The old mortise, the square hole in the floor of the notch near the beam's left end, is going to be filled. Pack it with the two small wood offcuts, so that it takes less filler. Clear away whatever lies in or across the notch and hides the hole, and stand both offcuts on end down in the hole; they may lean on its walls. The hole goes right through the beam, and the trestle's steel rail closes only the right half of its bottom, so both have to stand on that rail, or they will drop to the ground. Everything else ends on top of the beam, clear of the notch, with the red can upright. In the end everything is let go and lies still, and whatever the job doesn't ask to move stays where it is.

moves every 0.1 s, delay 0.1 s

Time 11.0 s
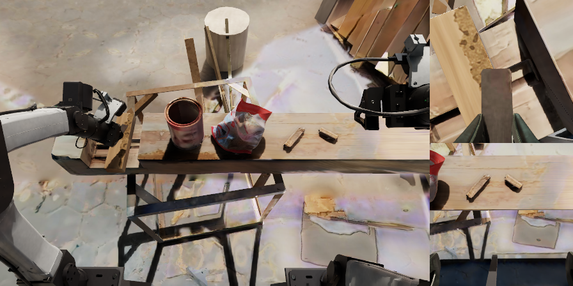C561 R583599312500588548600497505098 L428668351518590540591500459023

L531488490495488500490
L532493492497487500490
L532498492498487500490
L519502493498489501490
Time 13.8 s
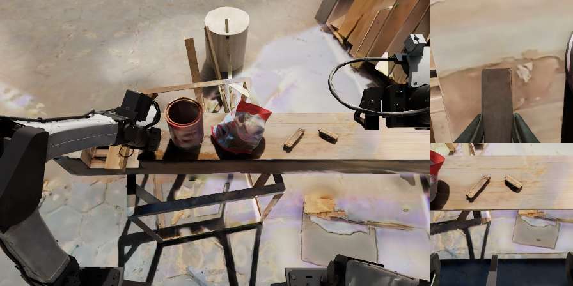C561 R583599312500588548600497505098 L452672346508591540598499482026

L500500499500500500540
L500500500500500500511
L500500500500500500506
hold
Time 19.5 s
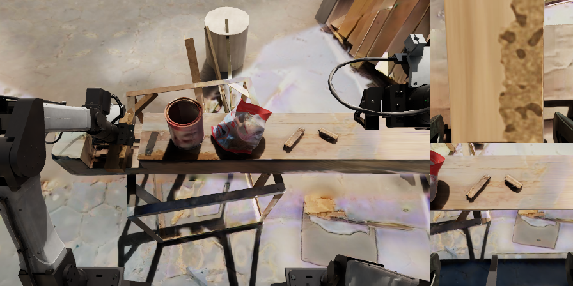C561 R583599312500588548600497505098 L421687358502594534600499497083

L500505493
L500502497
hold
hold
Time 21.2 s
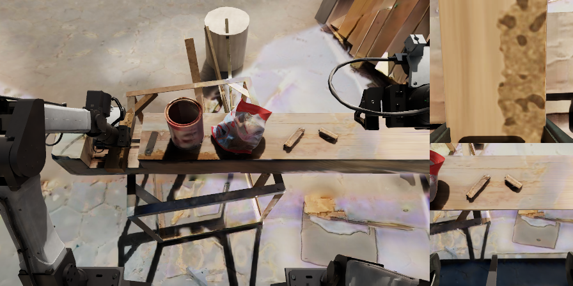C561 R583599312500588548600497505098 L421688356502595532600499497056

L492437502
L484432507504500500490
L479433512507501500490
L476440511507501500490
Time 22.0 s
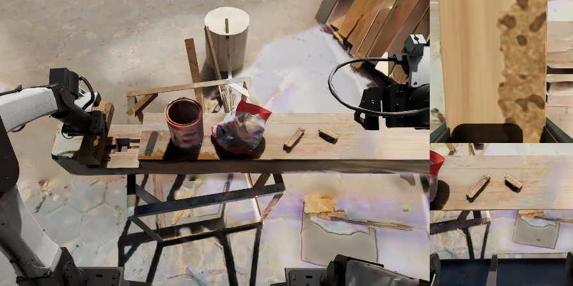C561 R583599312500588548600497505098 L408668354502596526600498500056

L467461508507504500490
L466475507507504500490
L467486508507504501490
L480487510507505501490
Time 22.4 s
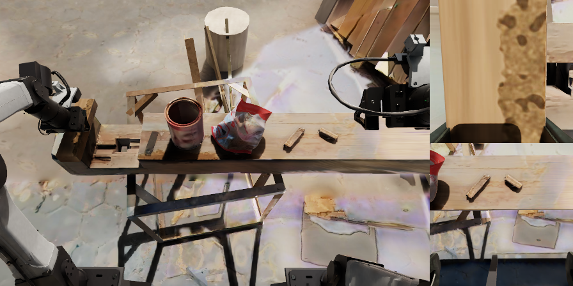C561 R583599312500588548600497505098 L396663353502596526600498501056

L484493513507505501490
L485498515507505500490
L484502516506504500490
L487498515507503500490
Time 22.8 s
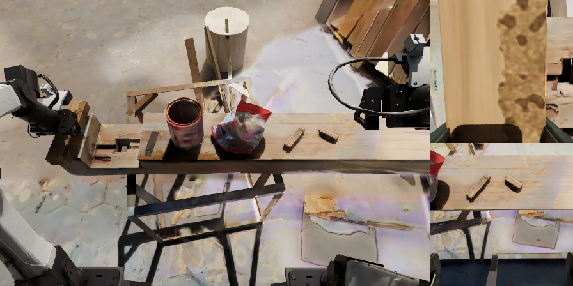C561 R583599312500588548600497505098 L389665352503596526600497500056

L490496517507503501490
L495494518508503501490
L496497518508503501490
L496498516507503501490
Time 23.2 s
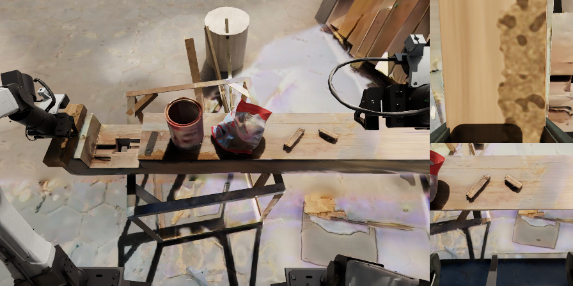C561 R583599312500588548600497505098 L386668352503596526600497499056

L495499514507502501490
L496500513506502500490
L497501512505502500490
L498501511505502500490
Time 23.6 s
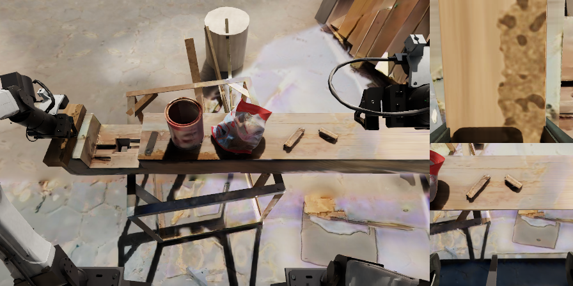C561 R583599312500588548600497505098 L385670353503596528600498499056

L499500510504502500490
L500499508504502500490
L501498507503502500490
L501498507503502500490
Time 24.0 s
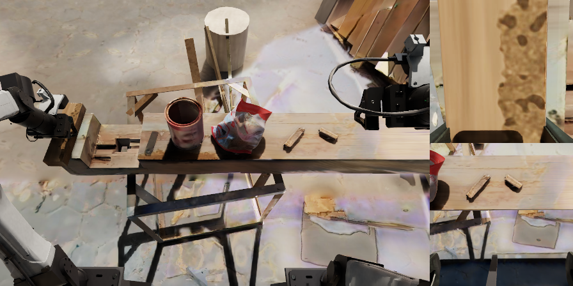C561 R583599312500588548600497505098 L384670354503595530600498498056

L501498507503501500490
L501498507503501500490
L502498506503501500490
L502497505
L502497504
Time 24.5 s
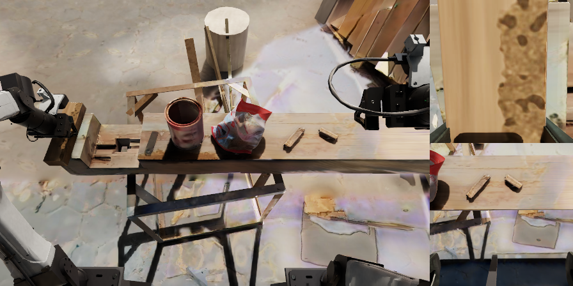C561 R583599312500588548600497505098 L384671354503595531600498498056

L501497503
L501497502
L500497502
L500497502
L500498502
L500498502
L500498502
L499498502
L500498502
L500498501
L500498502
L499498501
L499498501
L499498501
L500498501
L500498501
L500498501500500500523
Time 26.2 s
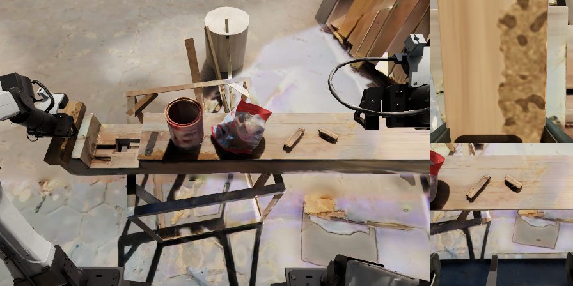C561 R583599312500588548600497505098 L384671355503595532600498498056

L500498501500500500523
L500498501500500500521
L500500498
L499500497
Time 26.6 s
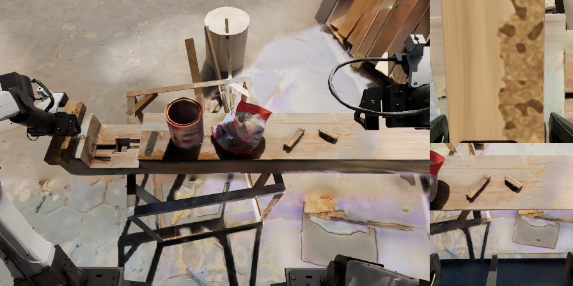C561 R583599312500588548600497505098 L384670356503594533600498497077

L500500496
L500501496
L501502495
L500502496
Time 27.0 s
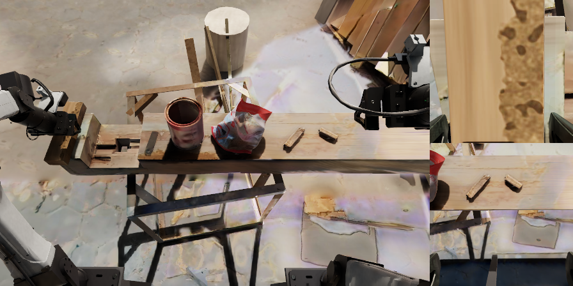C561 R583599312500588548600497505098 L384670356503594533600497497077

L500487496
L500472496
L502460492
L504454486
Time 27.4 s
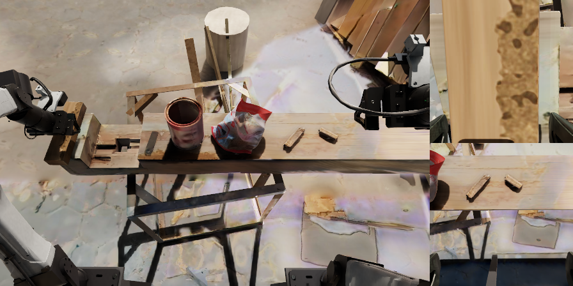C561 R583599312500588548600497505098 L384667355504595531600497497077

L504467486
L503485489
L502500493
L501505495
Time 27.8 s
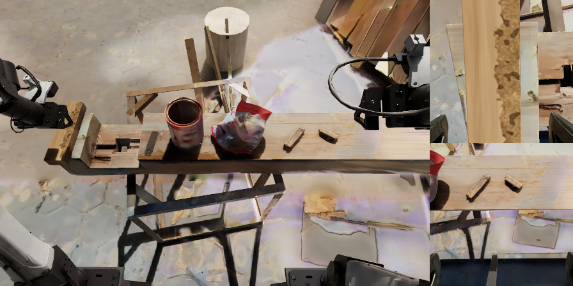C561 R583599312500588548600497505098 L385655353503594534600498497077

L500504497
L499504498
L499504499
L500504499
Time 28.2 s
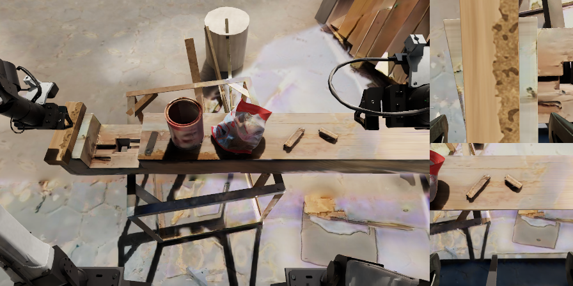C561 R583599312500588548600497505098 L385656352503594533600497497077

L500503499
L500503499
L500503499
L500503499
L500503499
L501503499
L501503500
L501503499
L500503499
L500503499
L500503500
L500502500
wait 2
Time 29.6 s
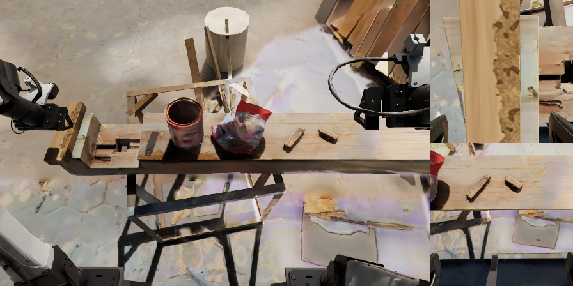C561 R583599312500588548600497505098 L385656352503595532600498497077

hold
hold
L513497495502501500471
L525495489504503499471
L536490485506504499483
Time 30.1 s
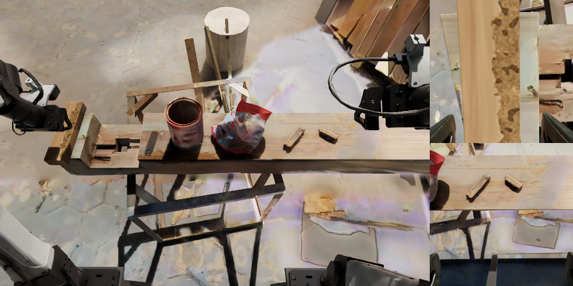C561 R583599312500588548600497505098 L387659350504595530600497497058

L540476489510504499500
L539469495514503499500
L539472495514502498500
L540479493512502497500
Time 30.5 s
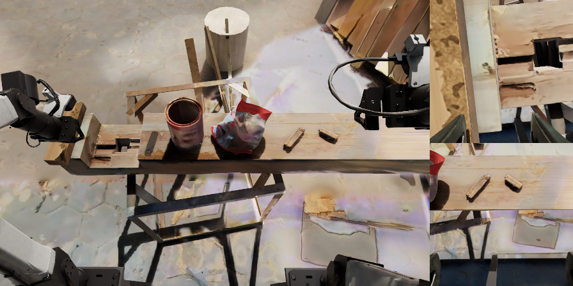C561 R583599312500588548600497505098 L399658343506594532599497490050

L542483493511502496500
L542485493512502496500
L542485493512502496500
L542485493513502496500
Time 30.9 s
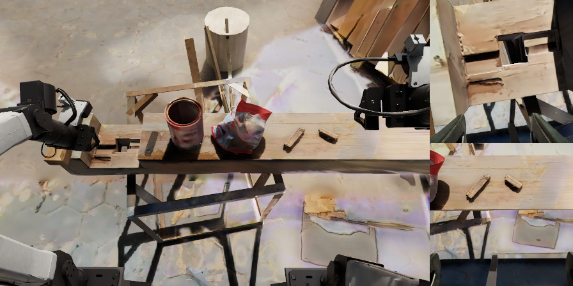C561 R583599312500588548600497505098 L413657337510592537599495485050

L541484495513502496500
L541485495513501496500
L540485495513501496500
L539486496513500496500
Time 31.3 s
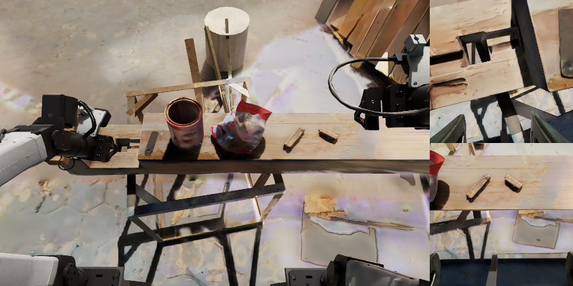C561 R583599312500588548600497505098 L427657332515589542597494478050

L539486496513500496500
L539485497512500496500
L540485498512500495500
L540485499512499495500
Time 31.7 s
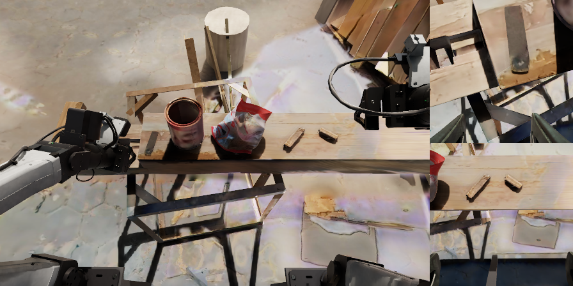C561 R583599312500588548600497505098 L441658326520586547595493471050

L540486499512499495500
L541486500512499495500
L540485502513498494500
L541485503513498494500
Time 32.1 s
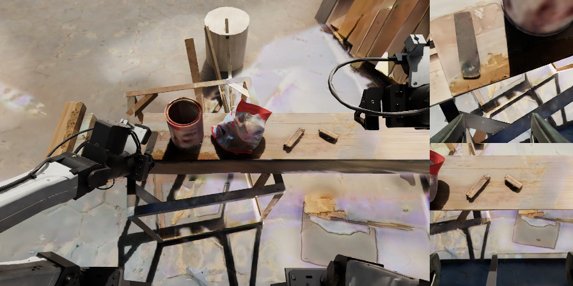C561 R583599312500588548600497505098 L455658322525583550593493465050

L541486503512498494500
L542488504511498494500
L542490504510498494500
L543489506510498494500
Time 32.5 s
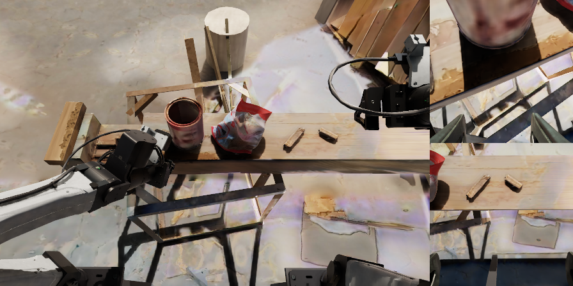C561 R583599312500588548600497505098 L469658319529578555591494460050

L545485508511498493500
L548481511512498492500
L550479511512498492500
L550480511512499492500
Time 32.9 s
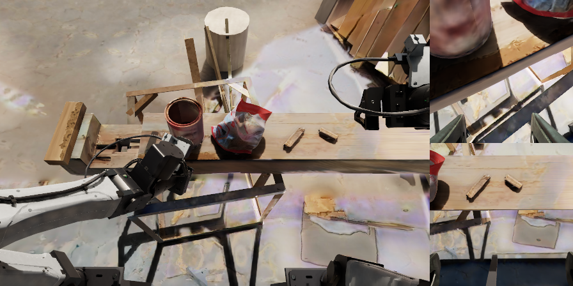C561 R583599312500588548600497505098 L482660317532576557590496456050

L550481510512499492500
L549481509511499491500
L550481508511499491500
L550481508510499491500
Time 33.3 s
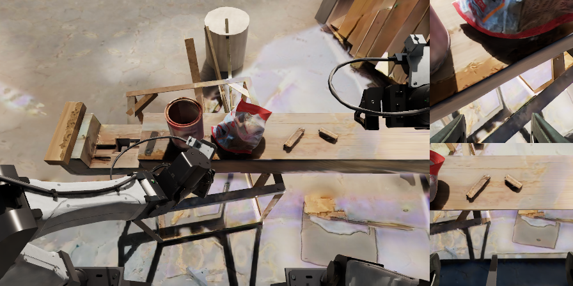C561 R583599312500588548600497505098 L496660317536571561587497452050

L551481507510500491500
L550482506510500492500
L550483505510500492500
L550483505509500492500
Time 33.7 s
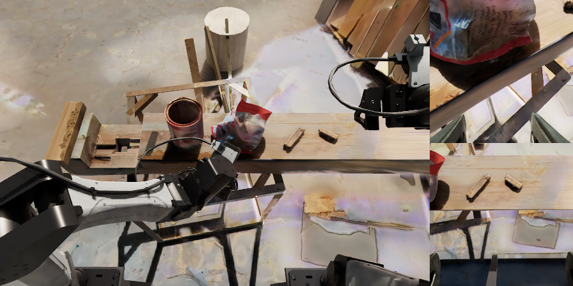C561 R583599312500588548600497505098 L511660316541566563585498448050

L550483505509500492500
L550483504509500492500
L550484503509501492500
L549485505509501492500
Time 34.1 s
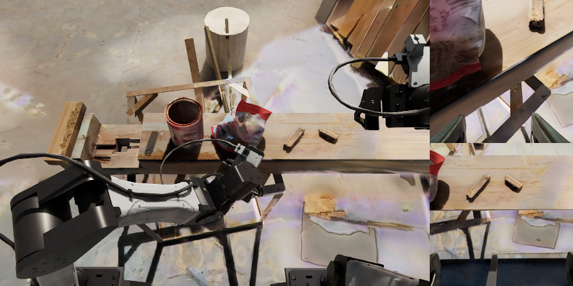C561 R583599312500588548600497505098 L526660315545561566583499444050

L549486507509502493500
L548487513509502493500
L547487518510503493500
L543489525509503494500
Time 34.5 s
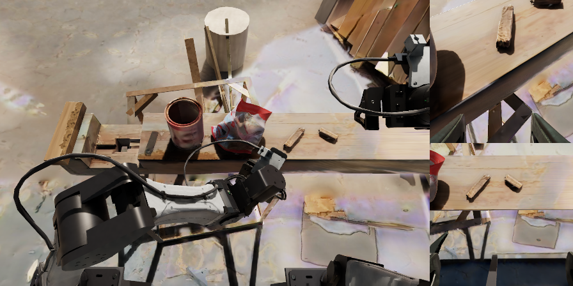C561 R583599312500588548600497505098 L540661317550555567581499441050

L539491530509503494500
L533492533508503494500
L525492535507503495500
L518492532506502495500
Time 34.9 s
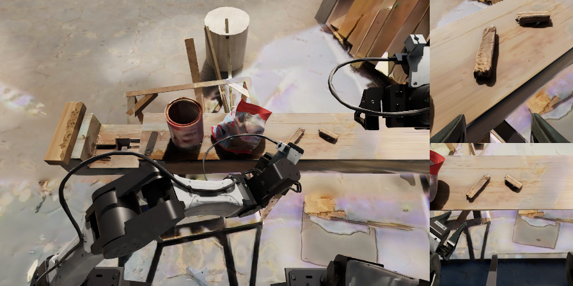C561 R583599312500588548600497505098 L551663324553550568579501438050

L514488522505502495500
L513488517504502495500
L513487515504502495500
L513488517504502495500
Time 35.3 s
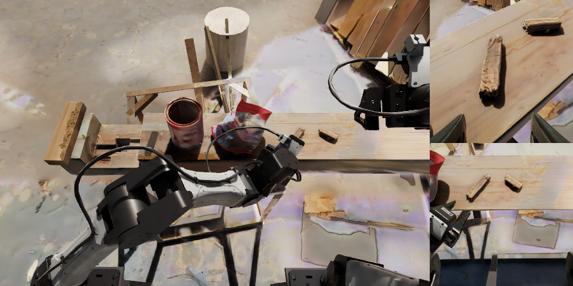C561 R583599312500588548600497505098 L554665330554548569578502437050

L510489517503501495500
L509490516503501495500
L509489514503501495500
L510489514503501495500
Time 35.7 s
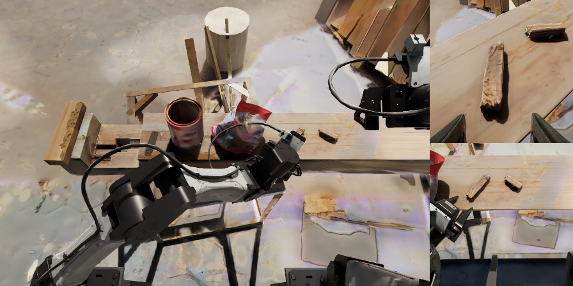C561 R583599312500588548600497505098 L555665333555547568577502436050

L510489514503501495500
L508488512503501495500
L506488509503500496500
L506487507503500496500
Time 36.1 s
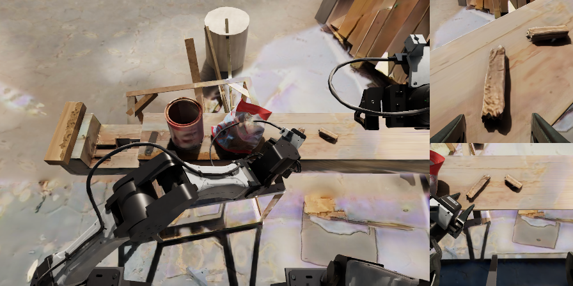C561 R583599312500588548600497505098 L556666336556547568577502436050

L507487506503500496500
L507487506503500496500
L506488506503500496500
L505490505502500496500
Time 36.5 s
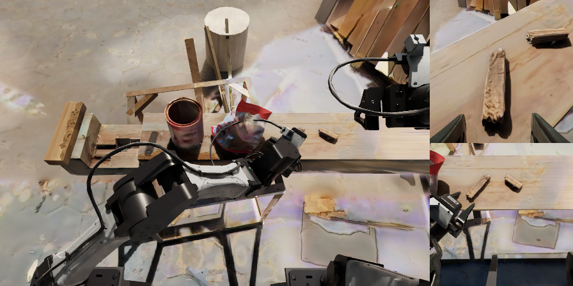C561 R583599312500588548600497505098 L556665336557546568576502436050

L503493504501500497500
L501496503
L500499501
hold
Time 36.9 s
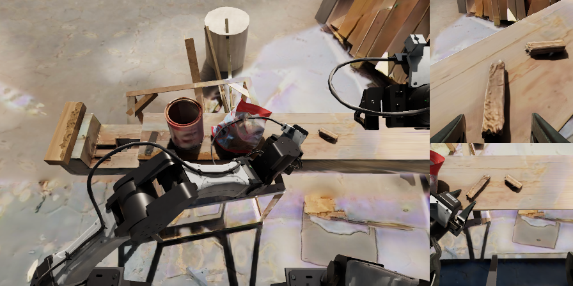C561 R583599312500588548600497505098 L557663337558543569577501436050

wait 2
L502505503
L503510506500499500500
L503510506
L502511506
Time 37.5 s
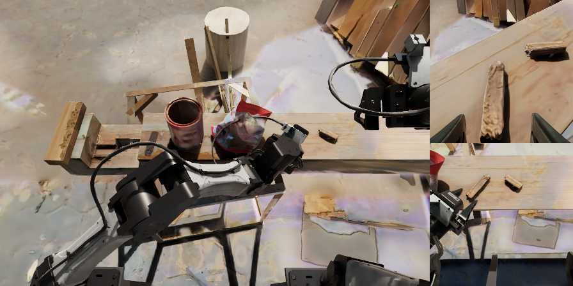C561 R583599312500588548600497505098 L558664338558543569576500436050

L502508506
L504505506
L503505505
L502506504500499500500
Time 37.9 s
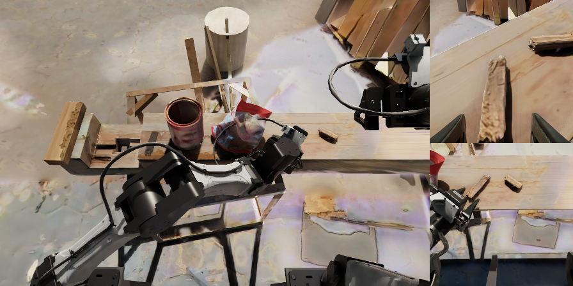C561 R583599312500588548600497505098 L559668340558543569577501436050

L502507504
L502507504
L500505504
L499503503
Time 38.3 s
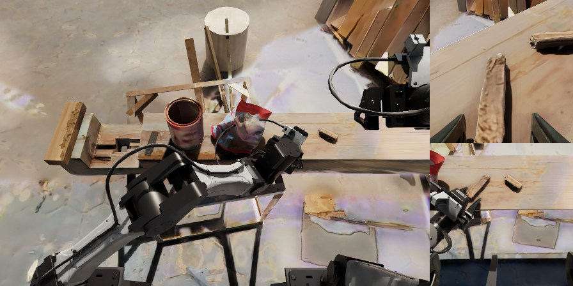C561 R583599312500588548600497505098 L560670340557543569577501436050

L499500502
L500498501
hold
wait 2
L500499501500499500460
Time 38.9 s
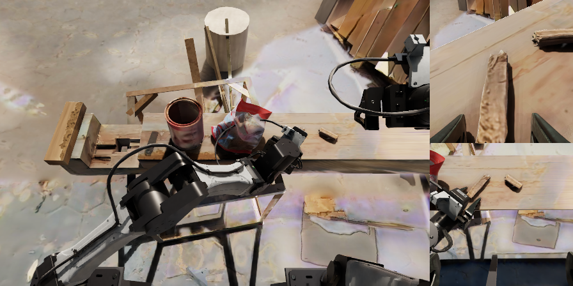C561 R583599312500588548600497505098 L560671341557544570577501436050

L500499501500499500460
L500500501500499500469
L499502500500499500481
L498503500500499501481
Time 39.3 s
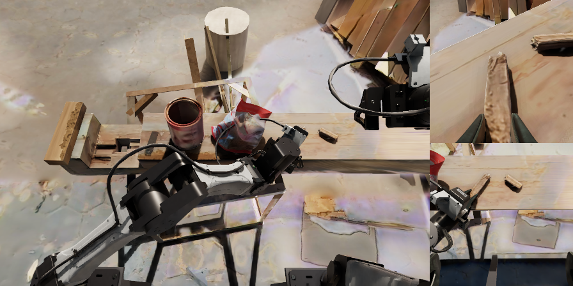C561 R583599312500588548600497505098 L560670341557543570577500436020

L499502500500499501481
L499502500
hold
hold
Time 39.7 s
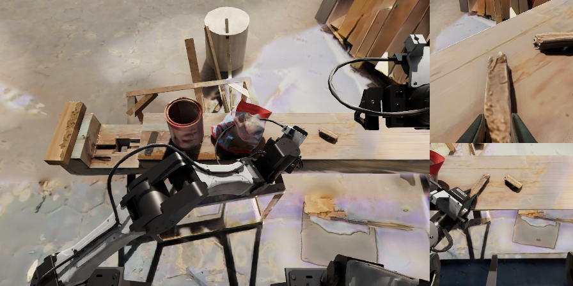C561 R583599312500588548600497505098 L560670341557543570578501437020

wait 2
L500485495
L499469491
L494459483500501500490
L488449476500502500490
L484449467500503498490
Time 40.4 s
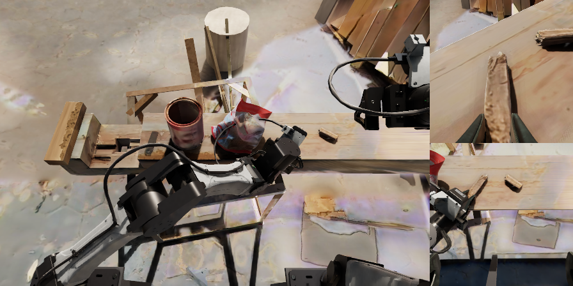C561 R583599312500588548600497505098 L558669340555546570578503437020

L483452464501504496490
L479461462501504496490
L478468463501504496490
L479468463501504495490
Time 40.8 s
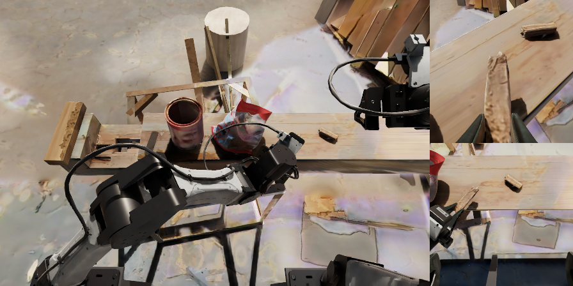C561 R583599312500588548600497505098 L551662328556549567575504434020

L480464464501504494490
L479461465501504493490
L477461467501503493490
L473463470499502493490
